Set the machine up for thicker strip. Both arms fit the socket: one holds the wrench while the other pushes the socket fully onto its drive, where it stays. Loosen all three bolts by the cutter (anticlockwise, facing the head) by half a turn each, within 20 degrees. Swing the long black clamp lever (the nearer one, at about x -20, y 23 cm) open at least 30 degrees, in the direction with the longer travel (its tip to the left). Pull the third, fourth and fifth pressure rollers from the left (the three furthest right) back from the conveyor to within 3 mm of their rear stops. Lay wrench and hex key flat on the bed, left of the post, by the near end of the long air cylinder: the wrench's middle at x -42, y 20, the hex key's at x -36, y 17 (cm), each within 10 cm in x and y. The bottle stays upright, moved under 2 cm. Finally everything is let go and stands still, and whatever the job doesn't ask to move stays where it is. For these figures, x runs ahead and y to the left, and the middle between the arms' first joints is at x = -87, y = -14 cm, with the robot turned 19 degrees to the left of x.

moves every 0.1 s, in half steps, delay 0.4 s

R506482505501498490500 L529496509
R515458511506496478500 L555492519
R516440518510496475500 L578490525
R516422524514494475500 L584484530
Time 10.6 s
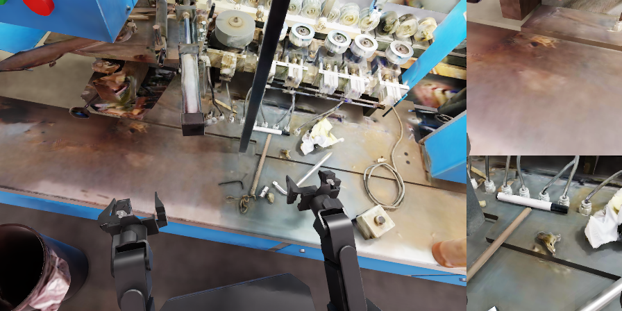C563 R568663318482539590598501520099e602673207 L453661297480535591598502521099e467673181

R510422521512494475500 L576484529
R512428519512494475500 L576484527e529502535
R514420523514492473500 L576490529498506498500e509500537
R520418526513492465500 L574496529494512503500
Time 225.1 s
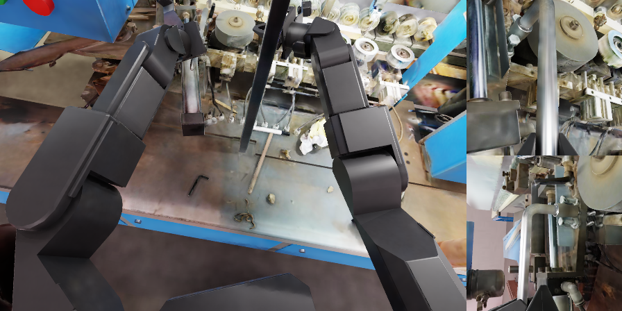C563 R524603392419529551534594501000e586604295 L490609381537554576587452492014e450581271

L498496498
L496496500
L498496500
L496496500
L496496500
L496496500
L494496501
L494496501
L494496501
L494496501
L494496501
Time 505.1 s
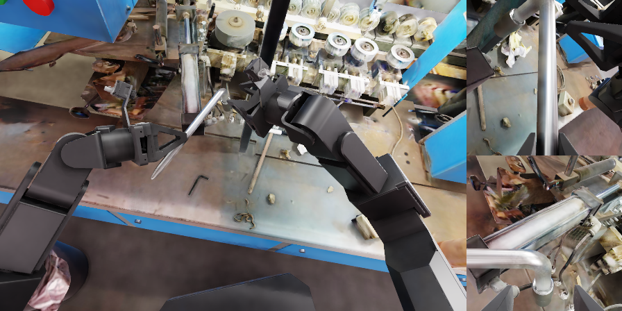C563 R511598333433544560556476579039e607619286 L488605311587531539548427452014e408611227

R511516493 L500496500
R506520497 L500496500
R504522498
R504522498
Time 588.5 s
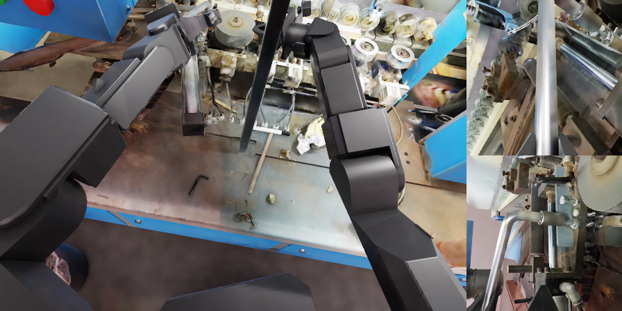C563 R524604392419528551535594503000e585605294 L476599382492543590542584464014e448567268

L496506498
L498506498
L498506498
L498506498
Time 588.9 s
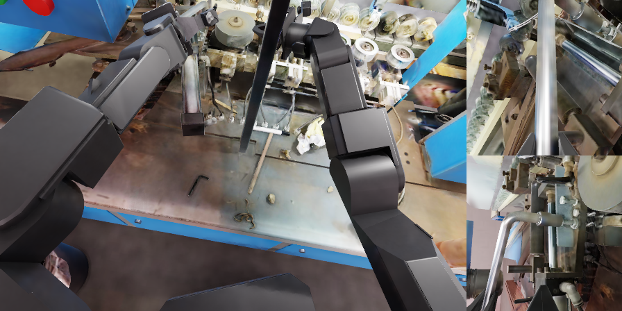C563 R524604392419528551535594503000e585605294 L474599381491543590542584465014e447567268

L498506498
hold
L500492500
L500492500
L500492500
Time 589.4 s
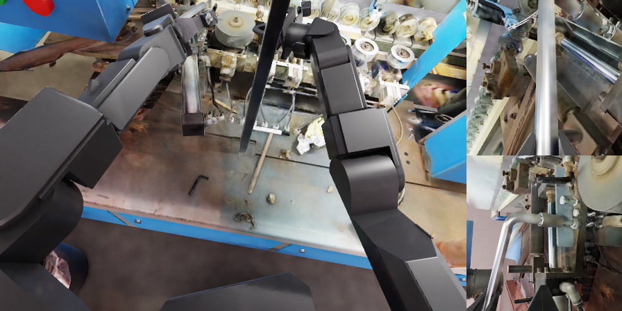C563 R524604392419528551535594503000e585605294 L474600381491543590542583464014e447568268

L500492500
L504492498502498500490
L510492497502496500490
L514496495502492500490
L519498494502490498490
L525504494502488496490
L525508492503486494490
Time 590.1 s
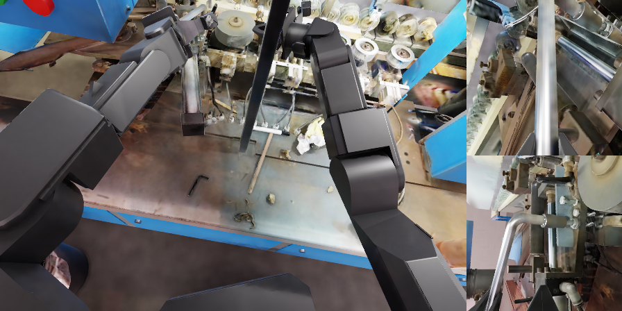C563 R524604392419528551535594503000e585605294 L474600381490543590542583464014e447568268

L525508494501488494490
L525508494501488492490
L527510494501484490490
L525510494501486490490
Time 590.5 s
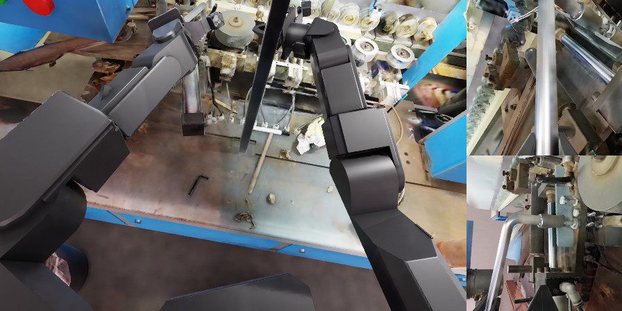C563 R524604392419528551535594503000e585605294 L476600379483541590545584470014e448569268

L527510494501484490490
L527512492501482488490
L527510494501484488490
L526510496499484486490
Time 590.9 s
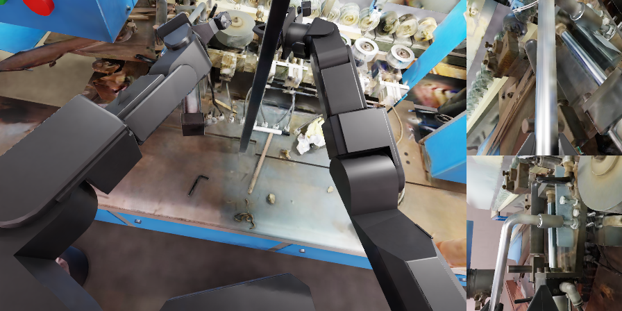C563 R524604392419528551535594503000e585605294 L479601378475541588551582476014e450571270

L528508497499480484490
L526508498499484486490
L526510500499484484490
L526512500498482482490
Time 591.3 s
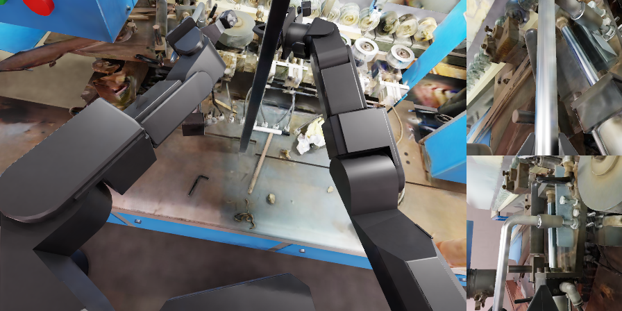C563 R524604392419528551535594503000e585605294 L482602376467541585559579484014e454573271

L528510503497488486490
L532510503497488486490
L532510501498484482490
L532510503498486482490
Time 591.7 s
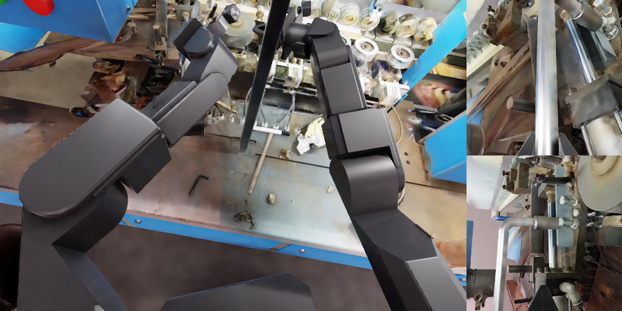C563 R524604392419528551535594503000e585605294 L483602375459544580567574494014e458575273

L534508503497490484490
L526508502497492488490
L522508502497496492490
L520508502497500494490
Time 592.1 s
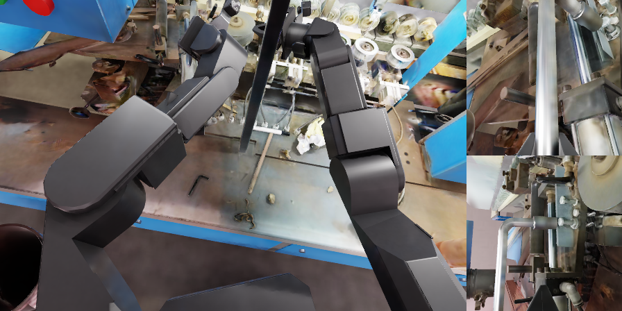C563 R524604392419528551535594503000e585605294 L485602375455548575574568501014e464575275

L520508500
L520508500
L522508500
L520508500
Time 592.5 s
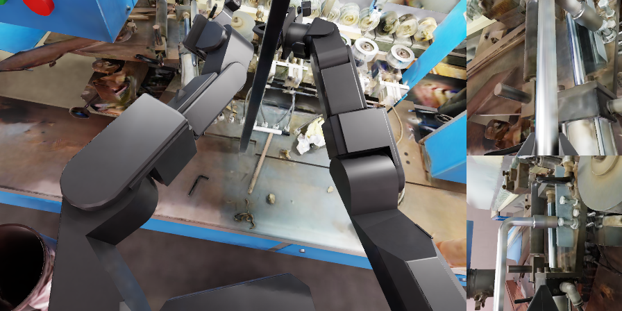C563 R524604392419528551535594503000e585605294 L487602375453550573577564505014e467575275

L518508500
L510506499
L504506500
L504506500
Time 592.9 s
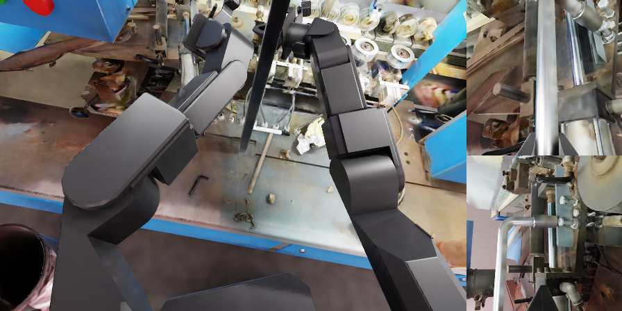C563 R524604392419528551535594503000e585605294 L487602375454552572578563505014e468575276

L504504500
hold
L494502499
L494500499
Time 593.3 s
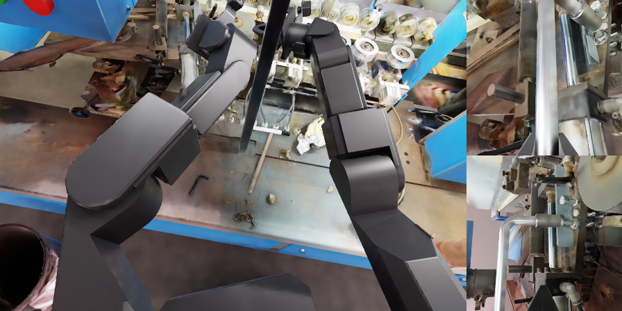C563 R524604392419528551535594503000e585605294 L489602375455552572578562504014e469575276

L494500499
L494500499
L494500499
L494500499
L496500500
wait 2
L496500500
L496502500
L494500499
L494500501
L496500502
L492490501500504504490
L488478501501510508490
L482478500501514510490
L484474503501516512490
L490472505503520516490
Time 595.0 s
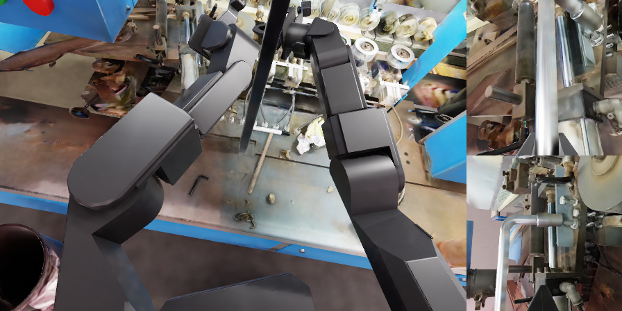C563 R524604392419528551535594503000e585605294 L490602375455552573578562504014e469575276

L495470506505522516490
L495470506505522516490
L495468506505522516490
L495468506504522518490
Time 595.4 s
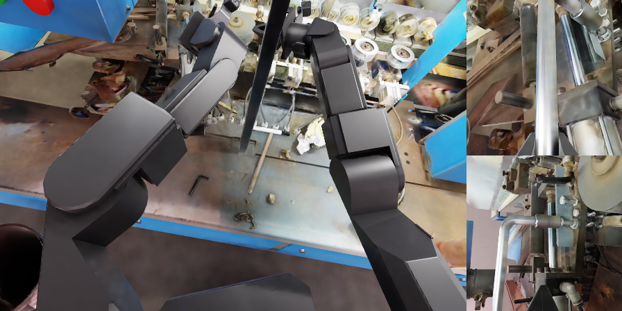C563 R524604392419528551535594503000e585605294 L485601376459551575574567495014e463574274

L493468505506522519490
L496470504507514513490
L496470504505512512490
L497468506505516514490
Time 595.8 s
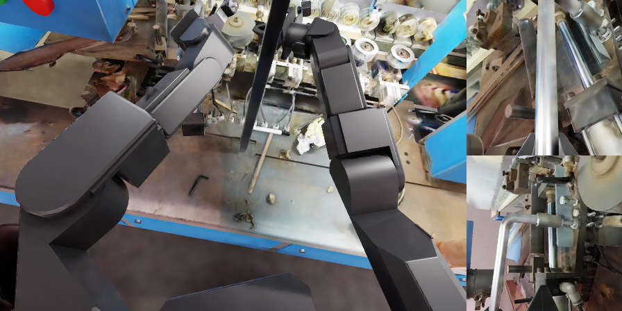C563 R524604392419528551535594503000e585605294 L483600377466548580566573484014e457572273

L497468506507514513490
L493472507505514512490
L493474509505520516490
L495474508505512512490
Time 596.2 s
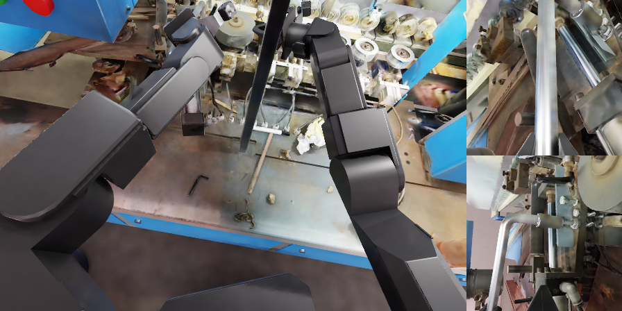C563 R524604392419528551535594503000e585605294 L481599377471546584558578477014e454571271

L494474503506502505490
L498476502
L500478502
L500478504
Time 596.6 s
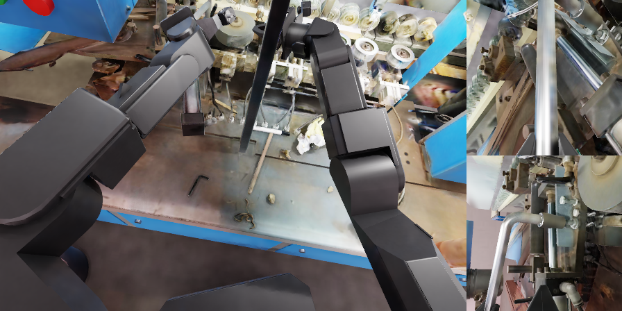C563 R524604392419528551535594503000e585605294 L481599378478544587549582471014e451569270

L500478502
L502478502
L500482502
L502492500
hold
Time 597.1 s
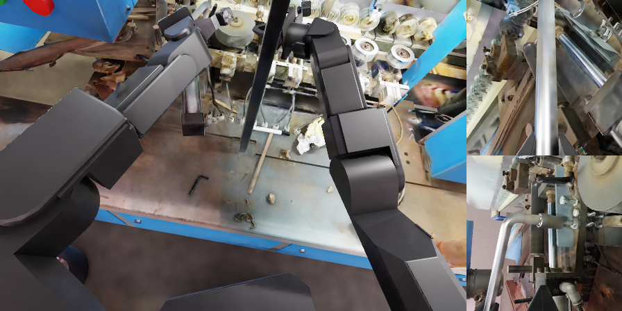C563 R524604392419528551535594503000e585605294 L480598378478544587548583471014e451569270

hold
hold
L502506500
L502514498500498500490
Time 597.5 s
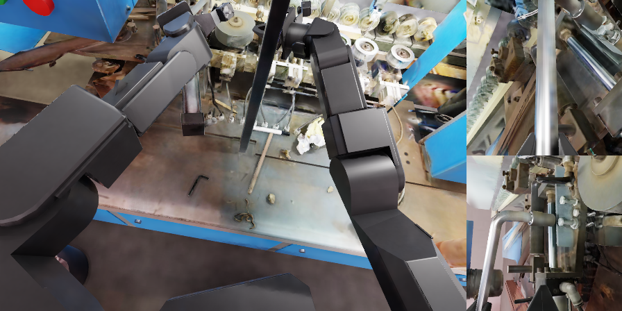C563 R524604392419528551535594503000e585605294 L479596379477542588548584472014e451568270

L502520496
L505528494
L504530496
L500526498498498500490
L496518498
L500516498
L500518498
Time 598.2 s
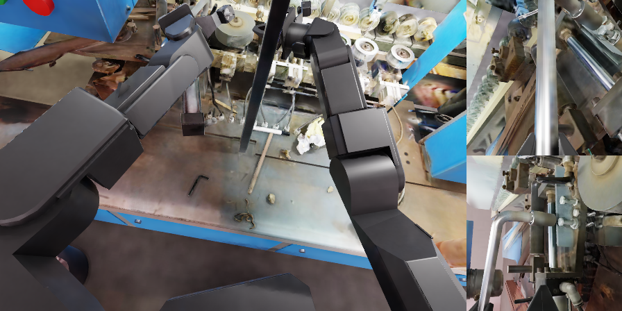C563 R524604392419528551535594503000e585605294 L480597378477541588548584474014e451568270

L498518500
L496518500
L494514499
L492514499
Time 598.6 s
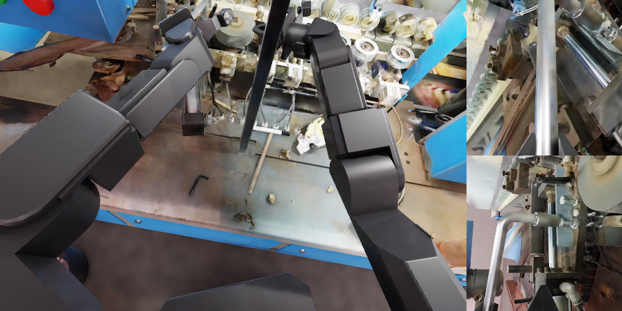C563 R524604392419528551535594503000e585605294 L480598378476541588548584474014e451569270

L492512499
L492514499
L494514499
L496514500
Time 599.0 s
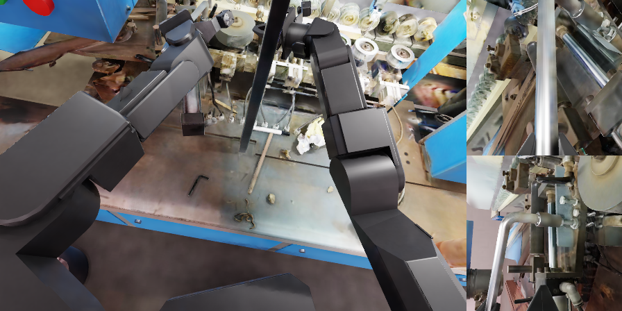C563 R524604392419528551535594503000e585605294 L479599378476541588548584474014e451570270

L498516500
L496514500
L496514500
L496512500
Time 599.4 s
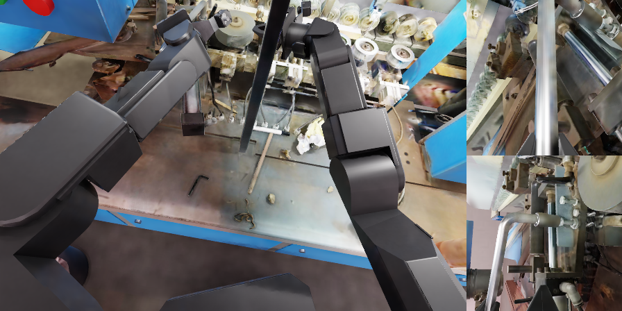C563 R524604392419528551535594503000e585605294 L478599378476541588548584474014e450570270

L496512500
L496512500
L496510500
hold
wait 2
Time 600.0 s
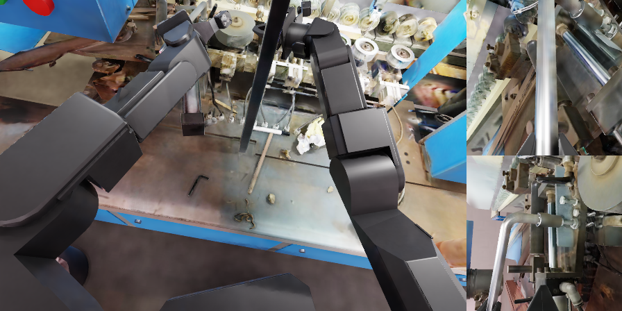C563 R524604392419528551535594503000e585605294 L479600378476541588548584474014e450570270

L504502498500498500490
L508506497502496500490
L516510495502492498490
L521512494502488496490
L518510496500492498490
L518510496500490496490
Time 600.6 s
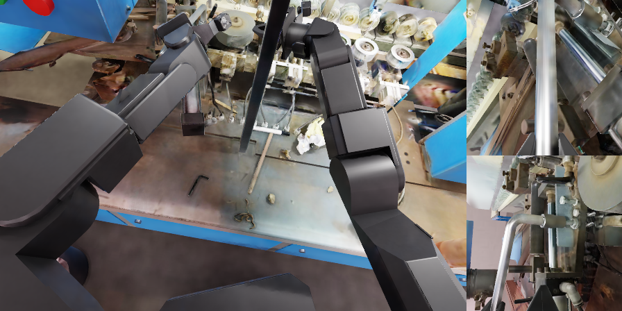C563 R524604392419528551535594503000e585605294 L479601378476541588548584474014e450571270

L523510494501484492490
L522508496501486492490
L522506496501486488490
L524508496501480484490
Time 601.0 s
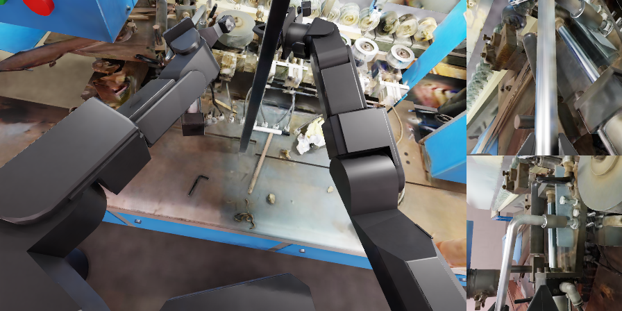C563 R524604392419528551535594503000e585605294 L480603377470541586551583479014e452573271

L522506498499486486490
L520506500499484484490
L522506498500482480490
L520504500499484484490
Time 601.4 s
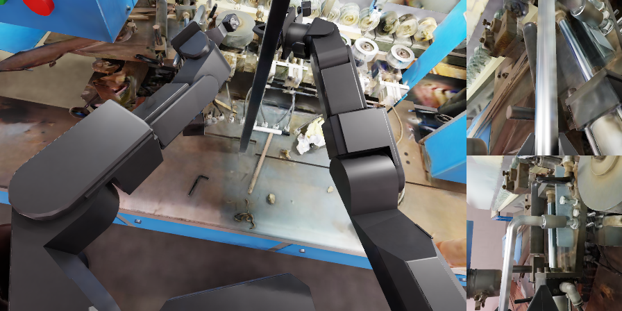C563 R524604392419528551535594503000e585605294 L483604376463541583558580486014e456574272

L518502500498484482490
L520502500498482478490
L518500502496482478490
L516500501496484480490
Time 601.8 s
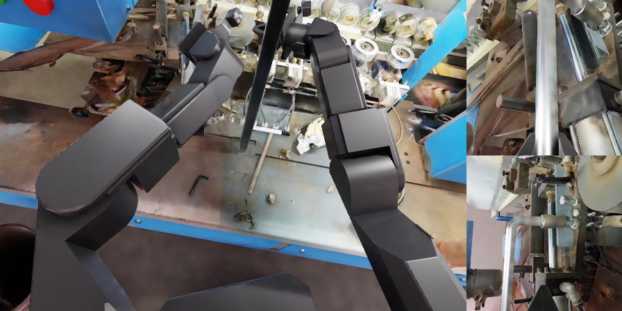C563 R524604392419528551535594503000e585605294 L485604375457545579566574494014e461576274

L514500501497488484490
L512498503499492490490
L510498501499496494490
L510498501
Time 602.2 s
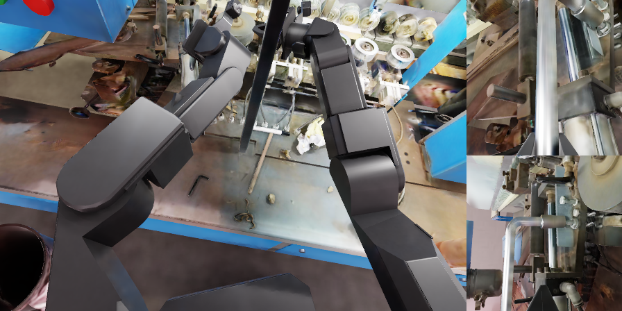C563 R524604392419528551535594503000e585605294 L487604375454551573575566501014e466577275

L508498501
L508498501
L508498501
L508498501
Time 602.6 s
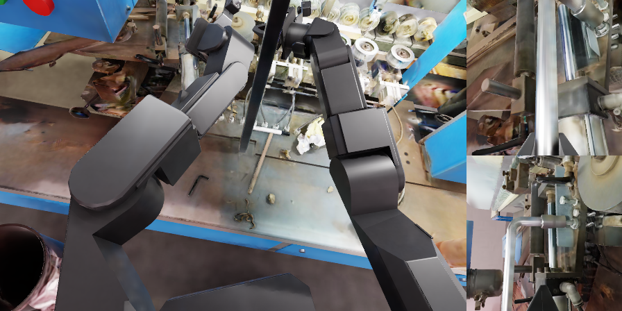C563 R524604392419528551535594503000e585605294 L487604375454554570578562504014e469577276

L508498501
L508498501
L506500501
L506500499
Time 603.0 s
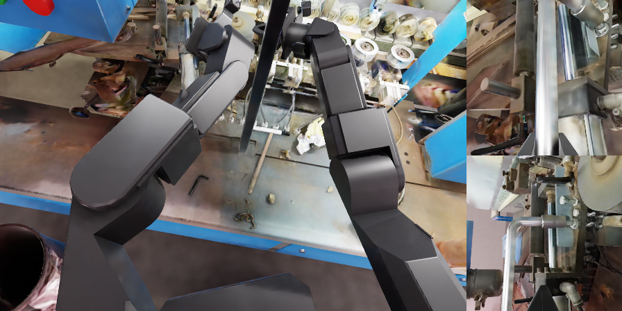C563 R524604392419528551535594503000e585605294 L488604375454554570579561505014e470576276

L506500499
L506500501
L504500500
L506500499
L506500499
hold
L500500500500504500490
L498498502500506502490
L494498501502506502490
L492496501502506502490
L490496499500506504490
L486496499500506504490
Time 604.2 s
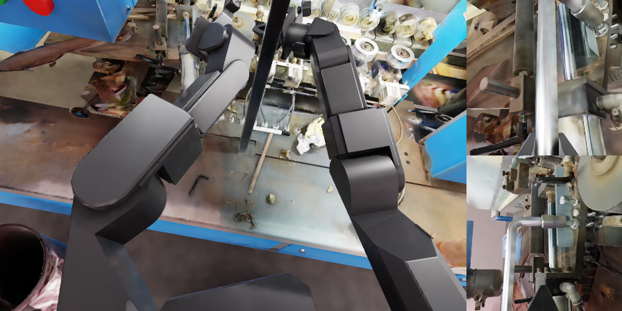C563 R524604392419528551535594503000e585605294 L488604375454555570579561504014e470576276

L486494501502506504490
L488492501502504504490
L492488501499502506490
L492482501499502508490
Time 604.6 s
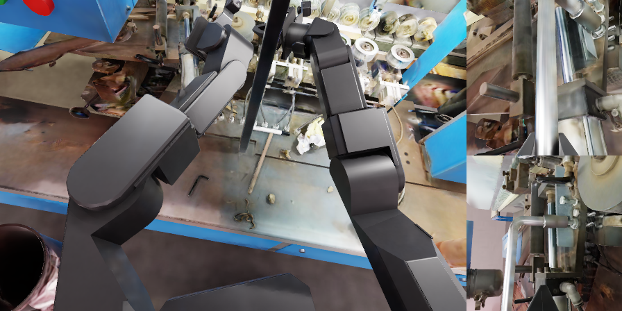C563 R524604392419528551535594503000e585605294 L488604376456554571578562502014e468576276

L490478501499500508490
L492476501501498508490
L494476503501498508490
L498476502499500508490
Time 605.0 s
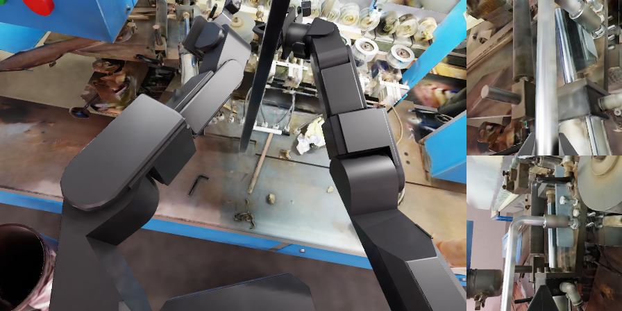C563 R524604392419528551535594503000e585605294 L487604376457554572578563499014e467576275

L500474502499500508490
L500474502499500508490
L500482504501498506490
L492490503
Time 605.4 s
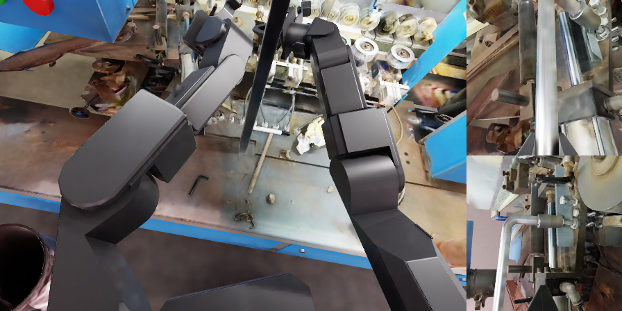C563 R524604392419528551535594503000e585605294 L487601376455554572576565498014e468574275

L486494503
L484494503
L484494503
L484494503
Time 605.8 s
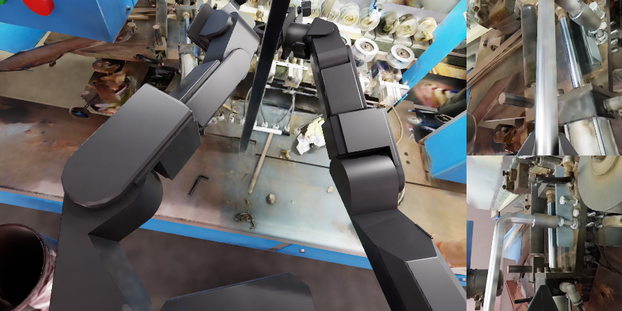C563 R524604392419528551535594503000e585605294 L489598376455553571574567497014e470572275

L488494503
L490494501
L492496501
L494498499
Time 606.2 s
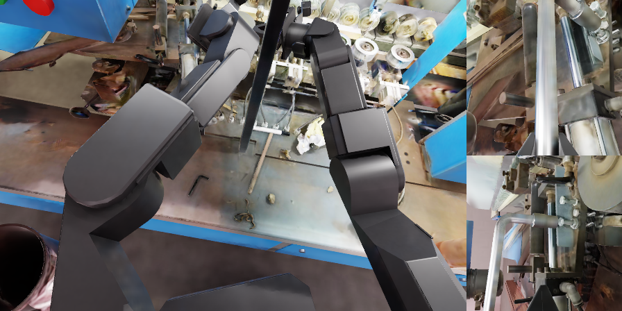C563 R524604392419528551535594503000e585605294 L489598376454553571574568497014e470571275

L496498500
L498498500
hold
hold
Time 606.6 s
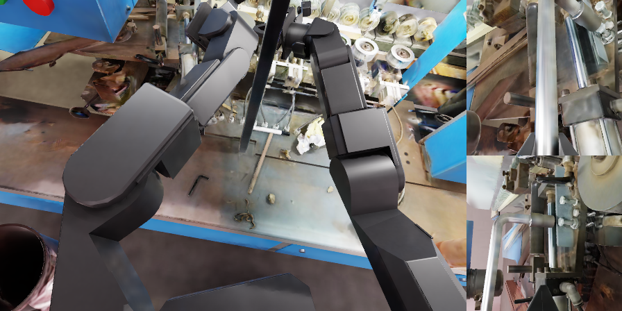C563 R524604392419528551535594503000e585605294 L488597376453552571573568498014e470571275

hold
L489500507500510504490
L483498515499518508490
L477496514501520508490
L481494514501520506490
L489496513499522506490
L495496514499522506490
L491496513499520506490
L485496513501520506490
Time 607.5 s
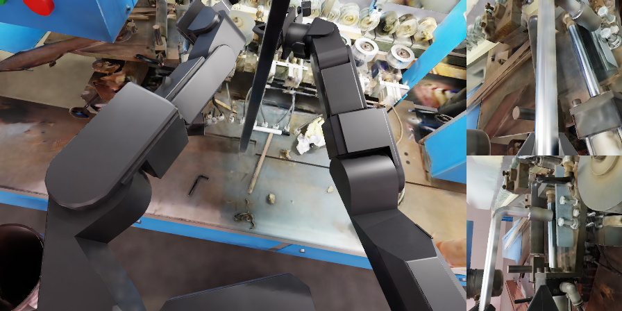C563 R524604392419528551535594503000e585605294 L484597379459549577568572490014e466571274

L481496514501520506490
L474496516499518506490
L474494516499516506490
L472492518501516506490
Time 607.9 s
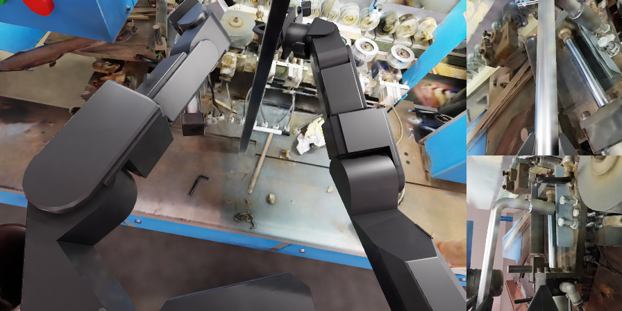C563 R524604392419528551535594503000e585605294 L483596382470547583562576479014e461569273

L470492517501516506490
L466494517501514508490
L473494512502506504490
L475496510500504502490
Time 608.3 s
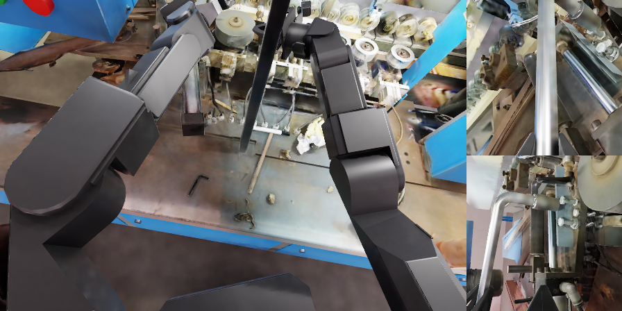C563 R524604392419528551535594503000e585605294 L481596385482546587553579469014e459568272

L483498513500510502490
L485496511
L487496511502502500490
L499500512500508502490
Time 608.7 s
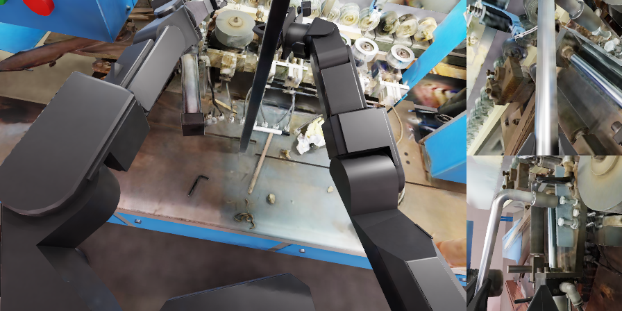C563 R524604392419528551535594503000e585605294 L478596388489545589545582464014e458566272

L503504512500508502490
L503502514500506502490
L509502509
L509496507
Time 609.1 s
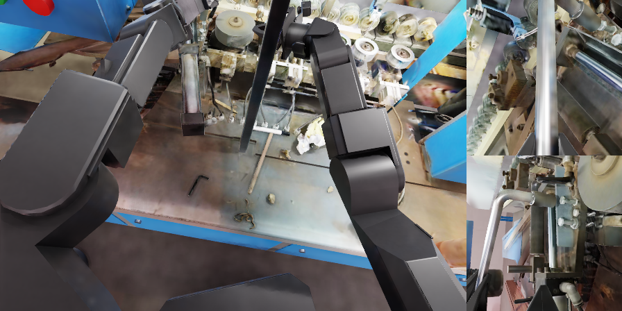C563 R524604392419528551535594503000e585605294 L474596389494544589541583462014e459565272

L514494503
L514496503
L516496503
L516498503
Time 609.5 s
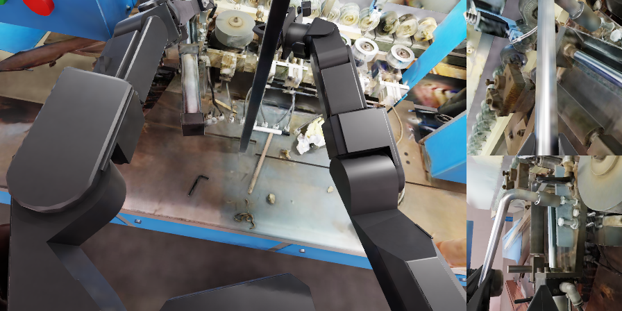C563 R524604392419528551535594503000e585605294 L473597391496545589538583460014e461565272

L516498501
L510498501
hold
hold
